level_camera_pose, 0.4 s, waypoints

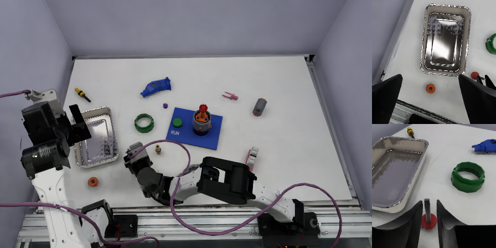R -192 897 404, -48 1 88, 88 -1 48, 21. L -353 713 373, -30 65 70, 92 -1 39, 85. Camera 969, 0 87 50, 100 -1 0
R452724351452501588588499548021 L412678343470565570592499539085

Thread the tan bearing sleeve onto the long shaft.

R452720351451500587587500549022 L412678343470565570592499539086
